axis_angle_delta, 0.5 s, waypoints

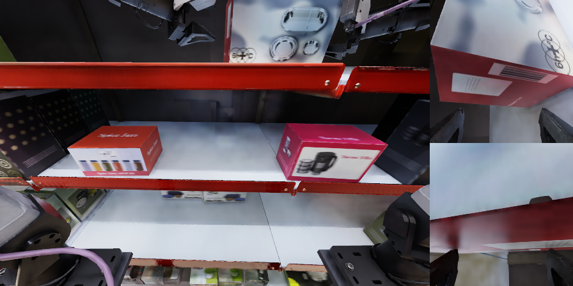R 405 -276 740, 62 76 -20, 32 -1 95, 70. L 329 37 760, 52 -82 -22, -35 3 -94, 61. Camera -94 29 691, 85 -1 -53, -1 -100 1

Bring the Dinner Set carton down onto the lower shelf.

right position: -0.1 -0.1 0.0; rotation: -0.35 -0.48 0.80 0.4; gripper: 7.0
left position: -0.1 0.0 -0.1; rotation: 0.14 -0.82 0.56 0.8; gripper: 6.0
